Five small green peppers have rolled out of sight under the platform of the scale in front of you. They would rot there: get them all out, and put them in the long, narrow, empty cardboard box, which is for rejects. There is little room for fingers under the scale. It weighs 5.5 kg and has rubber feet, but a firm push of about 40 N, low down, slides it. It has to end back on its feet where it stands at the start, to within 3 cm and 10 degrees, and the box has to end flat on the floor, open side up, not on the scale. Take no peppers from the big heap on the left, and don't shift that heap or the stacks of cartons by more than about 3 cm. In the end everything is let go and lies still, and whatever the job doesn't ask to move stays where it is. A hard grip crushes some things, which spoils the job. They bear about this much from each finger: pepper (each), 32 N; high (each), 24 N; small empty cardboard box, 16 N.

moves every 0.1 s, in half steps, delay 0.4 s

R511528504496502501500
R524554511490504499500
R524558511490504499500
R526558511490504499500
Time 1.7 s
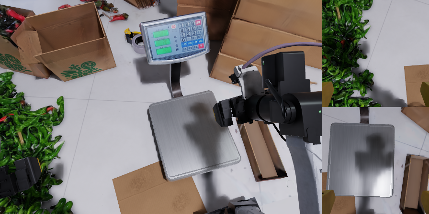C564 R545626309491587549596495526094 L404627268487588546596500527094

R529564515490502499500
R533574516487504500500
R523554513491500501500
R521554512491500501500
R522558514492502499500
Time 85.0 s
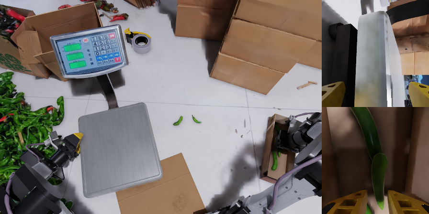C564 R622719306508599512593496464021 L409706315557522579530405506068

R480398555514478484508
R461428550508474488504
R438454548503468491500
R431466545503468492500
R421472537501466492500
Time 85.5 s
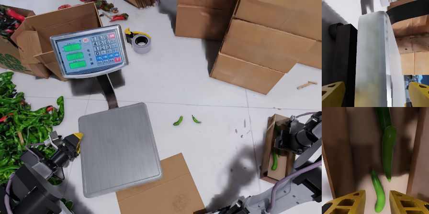C564 R617709303503600507594500465026 L409706315557522579530405506068

R442476526500476494500
R443478524500476494507
R438478525501474492507
R422476529499468491500
R443476524501474492500
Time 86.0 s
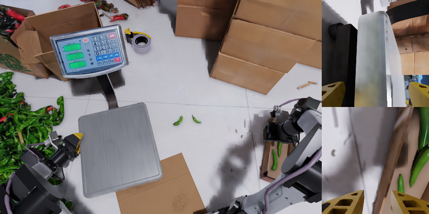C564 R603705311502600509599499485028 L409706315557522579530405506068

R445476523501476492500
R439478523501474492500
R422478529499468491500
R441478523500476494500
R445478523501476492508
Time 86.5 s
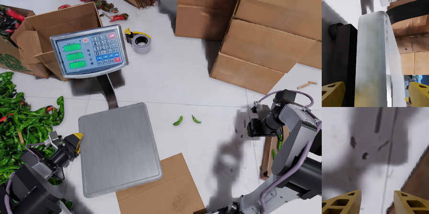C564 R590705316501600508600499502034 L409706315557522579530405506068

R443478528503474492508
R425478537501468492500
R444476533503474492500
R448478539505476493500
R443482541502474494500
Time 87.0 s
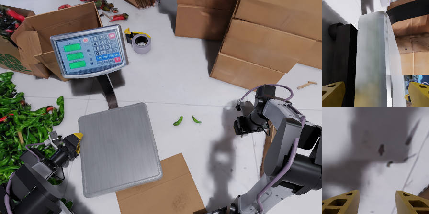C564 R577705320501600506598498519040 L409706315557522579530405506068

R426484546500468494500
R442488539502474494500
R444490537502476494507
R440488538502474494507
R422488544502468494500
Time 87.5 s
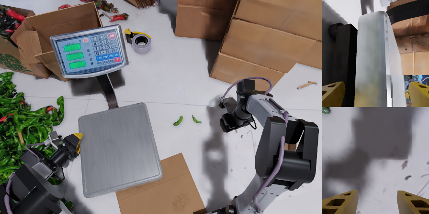C564 R563703324500600505593498537041 L409706315557522579530405506068

R440488536502474494500
R442492537502474494500
R442496537500472494500
R435498538502470494500
R447498530502474494500
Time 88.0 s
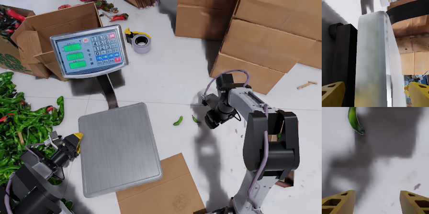C564 R548703330500600503584498555048 L409706315557522579530405506068

R466506524502478494500
R480514520502480494500
R483518517502480494500
R484516515503482497500
R484510520506484496500
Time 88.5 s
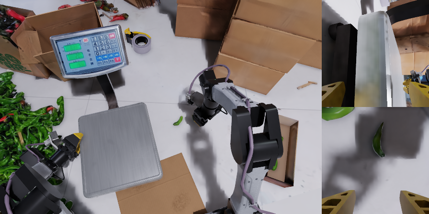C564 R539705333500600501575499566048 L409706315557522579530405506068

R487508519506484496500
R486510516504486495500
R486510516504486495500
R486510516504486495500
R487502519506488496500
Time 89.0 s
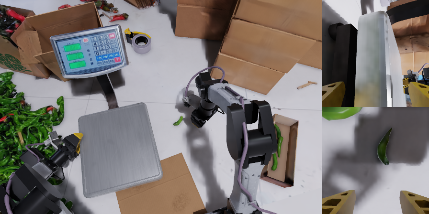C564 R537709334500600499569500573048 L409706315557522579530405506068

R489498517506492496500
R491494518506494496500
R491492518506496496500
R491492518506496496500
R491492518506496496500
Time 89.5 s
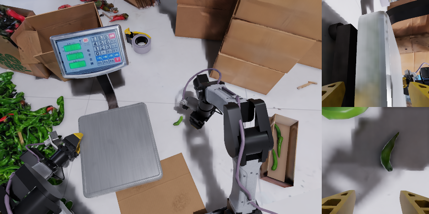C564 R536713333501600498565501576048 L409706315557522579530405506068

R493494514505496498500
R497496509
R501498504
hold
hold
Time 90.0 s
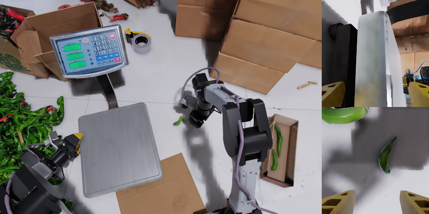C564 R535712335501600500563499577048 L409706315557522579530405506068

hold
R494526511500504500500
R491550520500508500500
R490562516498508499500
R494560504496508499500
R497546501498508499500
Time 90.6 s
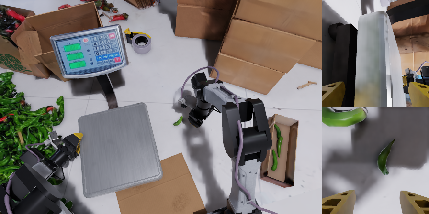C564 R535712337502600501563498578048 L409706315557522579530405506068

R499538504500506500500
R500524500500506500493
R501512496500506500493
R499504496500506500495
R500502494
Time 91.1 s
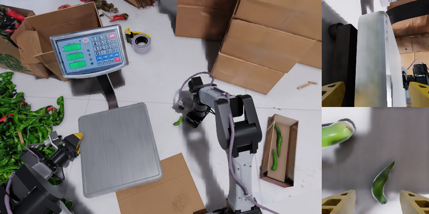C564 R533723339502600501564498577048 L409706315557522579530405506068

R501502492
R501502492
R501502492497504501467
R501502492497502501467
R501502492497500501486
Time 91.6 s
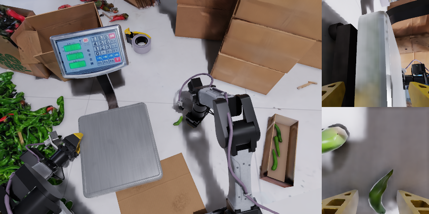C564 R533725340502600502564497577041 L409706315557522579530405506068

R503502492
R503502492
R502502494
R502472494
R502442494
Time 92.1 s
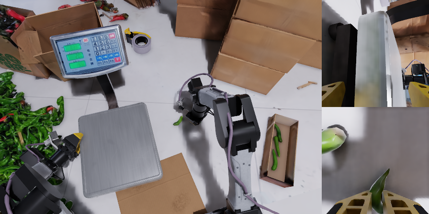C564 R533726340502600502565497576009 L409706315557522579530405506068

R500408500
R496378518508500501500
R494392536516500504500
R491420548522500504500
R494448536516500504500
R495464526512500502500
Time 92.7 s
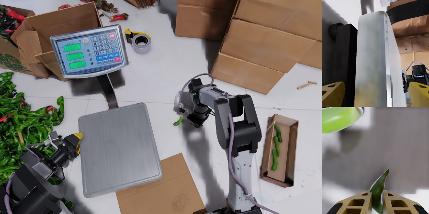C564 R534722334504600493565503576009 L409706315557522579530405506068

R495464526512500502500
R495464526512500502500
R495464526510500501500
R495470520508500501500
R499484510
hold
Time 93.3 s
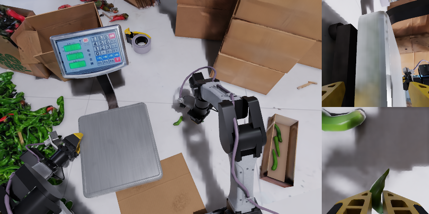C564 R534714336503600497565500576009 L409706315557522579530405506068

R501504498
R501504498
R501504498
R501504498
R500504500
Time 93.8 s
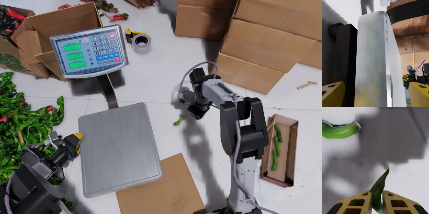C564 R533709340502600502565497576009 L409706315557522579530405506068

R498504499
R498504499
R499504497
R501504498
R501504498
R501504498
R501504498
R501504498
R501504498
R501504498
R520476492502514501500
R538446488504528501500
R564448481506534502500
R586456480509536503500
R599478472506534502500
R575494474503524503500
R570498472503522503500
R574494471506524502500
R585490469506526502500
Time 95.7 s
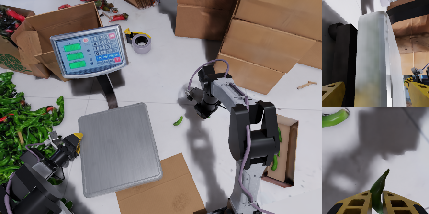C564 R544702337502600503577496563009 L409706315557522579530405506068

R570490476505522504500
R568492476505522504500
R570494472505522504500
R580494467505524504500
R565494472507520505500
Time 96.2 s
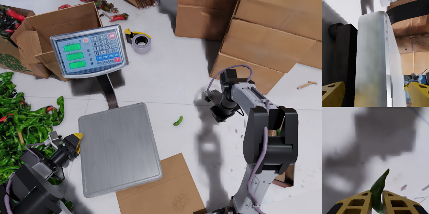C564 R557703333503600503585496552009 L409706315557522579530405506068

R563494474507518505500
R566494470507520505500
R577494468507522505500
R563494474507518505500
R561494473507516505500
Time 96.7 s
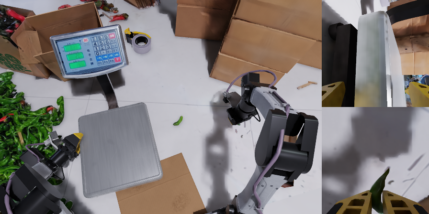C564 R572703329504600505593495537009 L409706315557522579530405506068

R565494472507518505500
R575494469509520505500
R562494475507516505500
R561494477507516505500
R566494481509516505500
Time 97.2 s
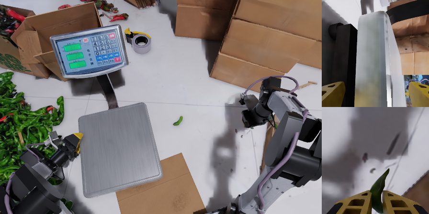C564 R588703325504600506598495521009 L409706315557522579530405506068

R579494482509520503500
R567496486509516503500
R565502485507516505500
R568510482506516506500
R580510480506520506500
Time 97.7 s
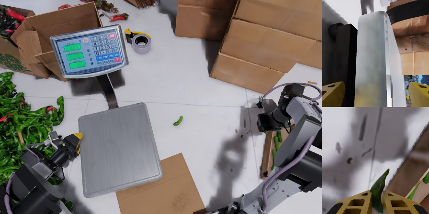C564 R601702320504600508600495507009 L409706315557522579530405506068

R562510480504516506500
R548536483504512506500
R541560487504510506500
R540576489504510508500
R524588485502508507500
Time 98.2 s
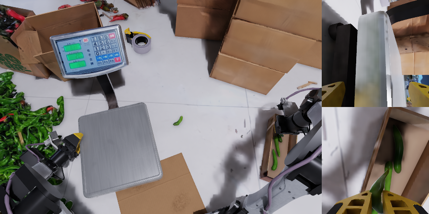C564 R616701316506599511600495492009 L409706315557522579530405506068

R512592490502504507500
R497572490500500506500
R484562479496500511500
R484548479497500509500
R489536483499500508513
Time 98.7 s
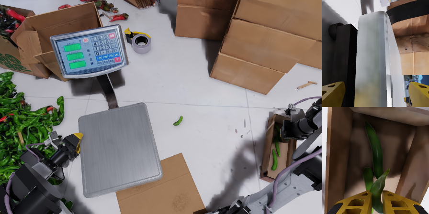C564 R625711316508599513599494484009 L409706315557522579530405506068

R487532483499500508513
R485530482499500508508
R486530480499500508500
R486528480497500509500
R486526480497500509500
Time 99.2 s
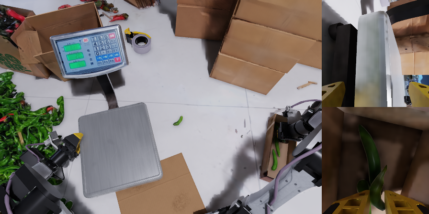C564 R626717316508599513599494484021 L409706315557522579530405506068

R489500483497500508500
R492468487
R497432497
R506398506505498498500
R495384526510502491508
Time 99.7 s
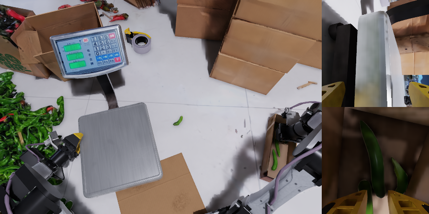C564 R625719315506599513599496484021 L409706315557522579530405506068

R483384543516506485508
R469402540513508488500
R438436537507510492500
R418464526501514496500
R410476519499516497500
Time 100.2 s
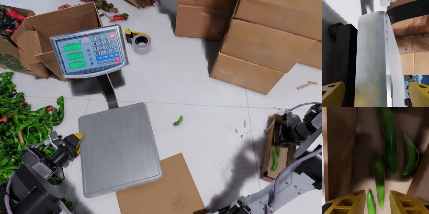C564 R621712311500600507598502483027 L409706315557522579530405506068

R443474516500514494500
R450468520503516492500
R446468521503518491500
R427470525503518492500
R448470522505514491500
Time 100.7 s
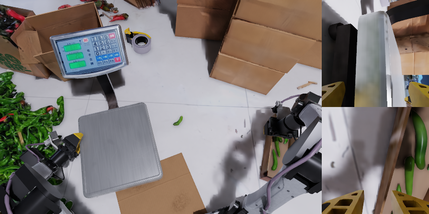C564 R606706316500600508598502479028 L409706315557522579530405506068

R450472520505516491507
R444472520503518491507
R425472524503518492500
R446472521505516493500
R447472517505518493500
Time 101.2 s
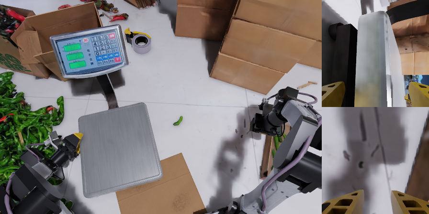C564 R593705319500600506596501473030 L409706315557522579530405506068

R443474518505520493500
R424474522503518492500
R445474516505514493500
R448474515505516493507
R441474515503518492507
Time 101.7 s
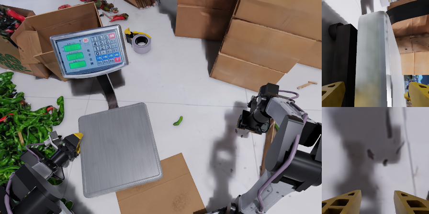C564 R581705322501600504594500466035 L409706315557522579530405506068

R423474519503518492500
R445472518505516493500
R449472524506518494500
R443472528506520494500
R426472535506518494500
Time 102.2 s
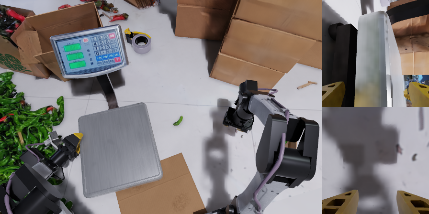C564 R564705324502600502592499460041 L409706315557522579530405506068

R445476534506514494500
R446482532504516495507
R441488530502518494507
R420488533504518495500
R441486528504514495500
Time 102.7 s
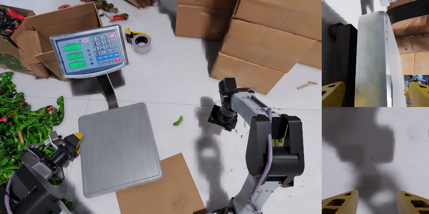C564 R552704326502600501589499455041 L409706315557522579530405506068

R443484528504516495500
R438484531504518495500
R420486535504518495500
R439486527506514496500
R439488527506516496500
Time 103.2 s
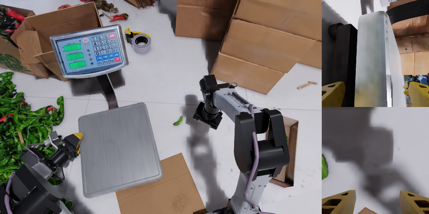C564 R539704329502600499586498449047 L409706315557522579530405506068

R437488528504518495500
R425490532505516498500
R436490526505514498500
R457502521505514498500
R470512519503514497500
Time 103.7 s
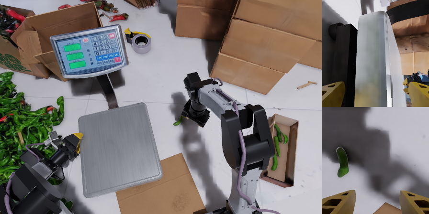C564 R527704332503600497582496442047 L409706315557522579530405506068

R476520515503512497500
R476516515505510498500
R477508517507508498500
R478506515507506498500
R479506516504506499500
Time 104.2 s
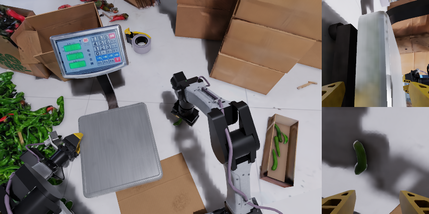C564 R518708333504600494577493436047 L409706315557522579530405506068

R479506516504504499500
R479506518506504500500
R478500520506504500500
R479494518506502500500
R481492517506502500500
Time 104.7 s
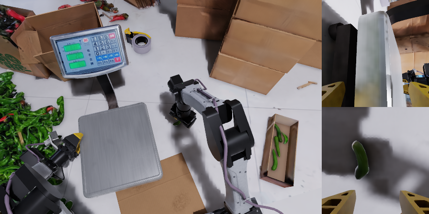C564 R516711334504600494574493433047 L409706315557522579530405506068

R484490515506500500500
R484488515507500498500
R484488515507500498500
R488490510507500498500
R495496507
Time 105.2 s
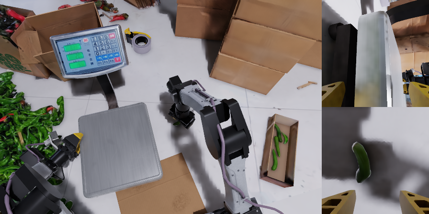C564 R515713334504600493573493432047 L409706315557522579530405506068

R502498505
R504498506
R502498505
R503498503
hold
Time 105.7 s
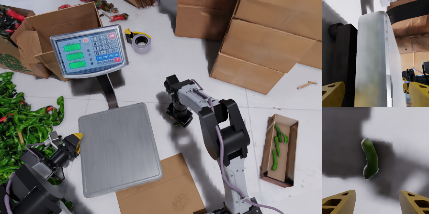C564 R513712335503600495573495432047 L409706315557522579530405506068

hold
hold
hold
R501524509
R501548520
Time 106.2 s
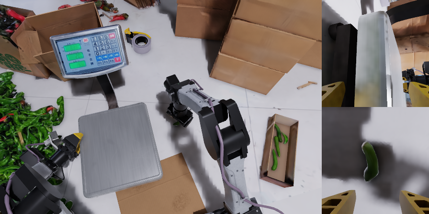C564 R513712336504600497573495432047 L409706315557522579530405506068

R503564516
R508566507494500498500
R508556503
R507546505
R508532503497500501493
R510520497496500501493
R508512496
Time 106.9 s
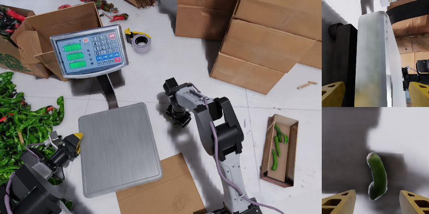C564 R512721338504600497573495432047 L409706315557522579530405506068

R506510496
R508510496
R508510496
R506510496498500499468
R505508498498500499468
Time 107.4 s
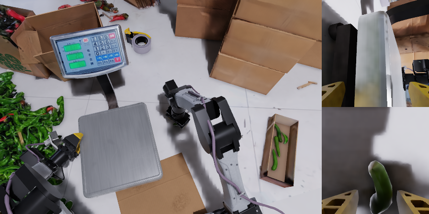C564 R512725339504600498573496432041 L409706315557522579530405506068

R505504498497500501486
R505504498
R503502497
hold
R503472499
R503442497
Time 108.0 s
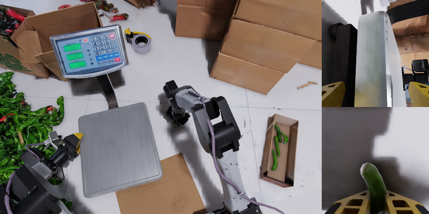C564 R512726339504600497573495432012 L409706315557522579530405506068

R501408503
R494378517509500503500
R487386529517500506500
R485408535519500507500
R489440524513500505500
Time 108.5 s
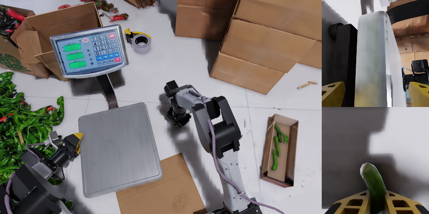C564 R514725336506599492573490432012 L409706315557522579530405506068

R494460511508500503500
R494462511508500503500
R494462511508500503500
R493462513509500503500
R493468513509500503500
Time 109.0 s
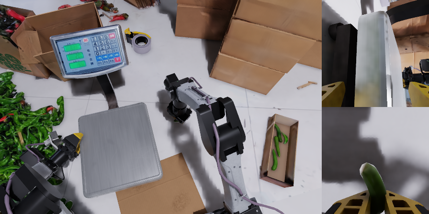C564 R513715338505600494573492432012 L409706315557522579530405506068

R495480509506500502500
R497494503
R499504497
R499506496
R499506496
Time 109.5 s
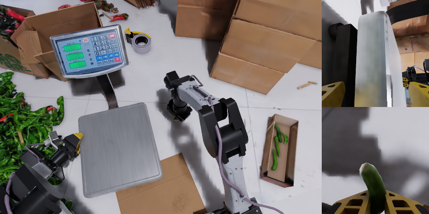C564 R513710339503600497573495432012 L409706315557522579530405506068

R501506496
R501506496
R501506496
R501506496
R501506496
R501506496
R501506496
R501506496
R501504496
R501504496
R501504496
R501506496
R521476488501498498500
R540448483501496496500
R563446474503496497500
R578450483511496500500
R590470479510494497500
R565486485508492496500
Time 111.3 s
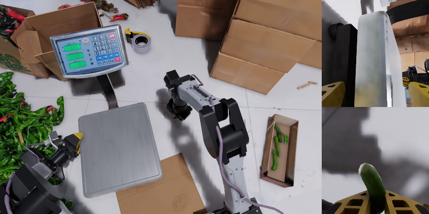C564 R513709338504600496573494432012 L409706315557522579530405506068

R562492482506492496500
R567490479507490498500
R580486473507492498500
R562482486507492498500
R560484486508492496500
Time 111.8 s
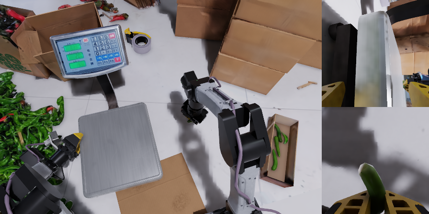C564 R528704332505600497573494432012 L409706315557522579530405506068

R566488481508490496500
R578490471505490498500
R563488484507492498500
R563490484508490496500
R566490481508490496500
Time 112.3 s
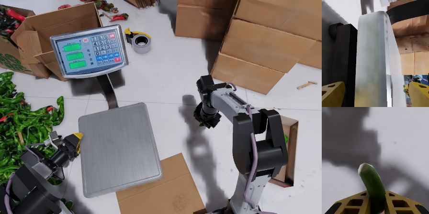C564 R540703327505600498575495434012 L409706315557522579530405506068

R578492471506490496500
R562490482506492496500
R560490481506490496500
R567492479508490496500
R580492473507490498500
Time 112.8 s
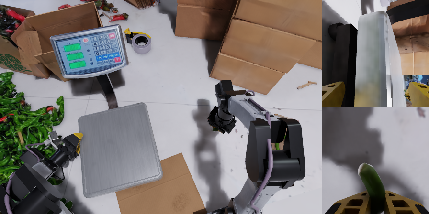C564 R554703322506600499576495435012 L409706315557522579530405506068

R560492481505490498500
R555492482505488498500
R563494478505488498500
R576494472507488498500
R558492480507490498500
